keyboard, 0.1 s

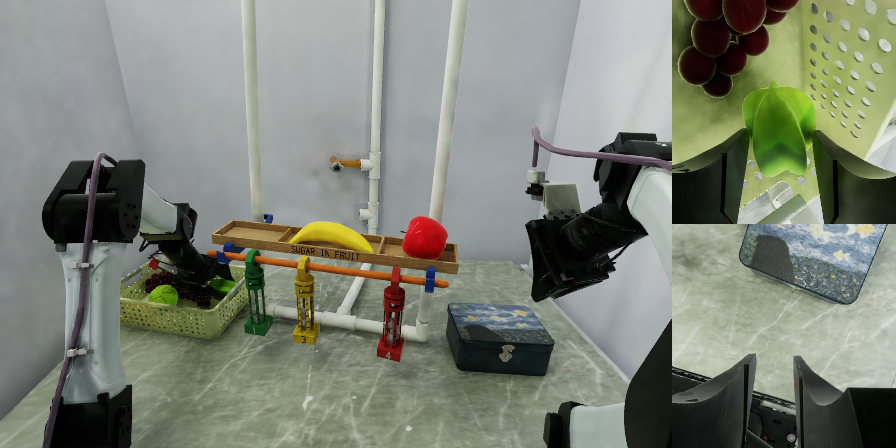R 320 287 491, -17 74 65, 97 -1 26, 25. L -279 468 803, 18 84 51, 28 -54 80, 45. Camera 520, 0 35 94, 100 0 0

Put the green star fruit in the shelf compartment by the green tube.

L> a1 r19 s7 k2 l2 x7
